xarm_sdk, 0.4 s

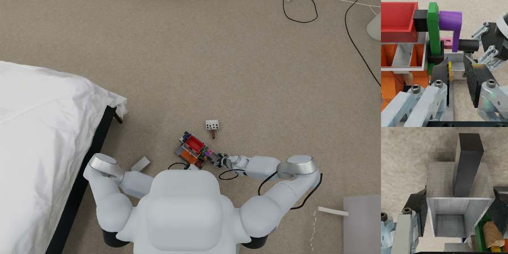R 358 -168 32, 31 39 -87, -78 62 1, 56. L 301 -73 190, 68 -56 -48, -63 -77 0, 18. Camera 43 -14 1495, 34 0 -94, 1 -100 0
right.set_servo_cartesian([357.6, -168.2, 31.8, 179.6, 30.0, -128.9])
right.set_gripper_position(471)
left.set_servo_cartesian([300.9, -73.2, 189.7, 179.6, -61.6, -38.9])
left.set_gripper_position(155)

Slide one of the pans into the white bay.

right.set_servo_cartesian([365.9, -158.6, 31.8, 179.6, 30.1, -128.7])
right.set_gripper_position(360)
left.set_servo_cartesian([300.7, -73.2, 189.5, 179.6, -61.5, -38.9])
left.set_gripper_position(156)
